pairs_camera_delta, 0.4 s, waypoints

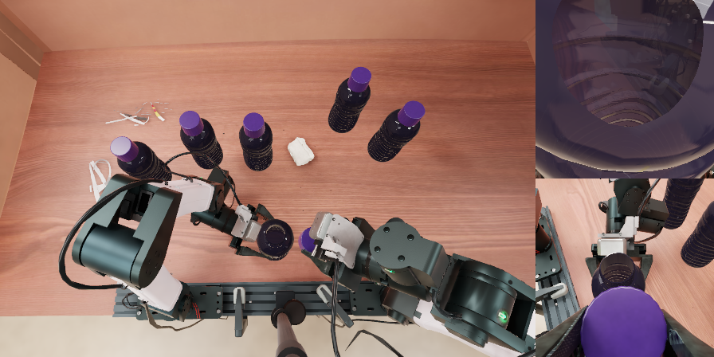R 80 109 514, -70 -12 71, 42 -87 27, 46. L 10 145 692, 90 43 8, -39 87 -29, 76. Camera 787, -2 -31 -95

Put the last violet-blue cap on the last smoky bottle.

R: position x=-29 y=+1 z=+20 rotation rx=+4.4 ry=-9.6 rz=+3.0 grip=-5 | L: grip=-6
